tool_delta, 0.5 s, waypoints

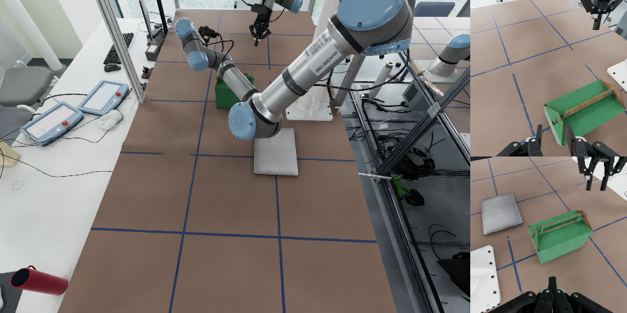R 113 731 1279, -25 85 -47, -88 1 47, 0. L -126 742 1103, 25 85 47, 88 0 -48, 40. Camera 1013, 0 82 58, 100 1 0

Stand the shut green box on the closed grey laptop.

R465516456500500500501 L500500500500500500499
